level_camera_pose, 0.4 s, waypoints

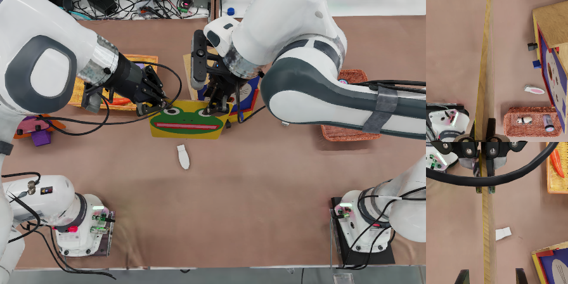R -16 565 322, -39 92 0, -2 -1 100, 45. L -119 556 315, 52 85 1, -2 0 100, 5. Camera 1034, -1 94 35, 100 1 0
R496641330461592500498499600045 L470639329552585501498500600005

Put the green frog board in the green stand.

R495641330462592499498500600045 L470639329552586501497500600000
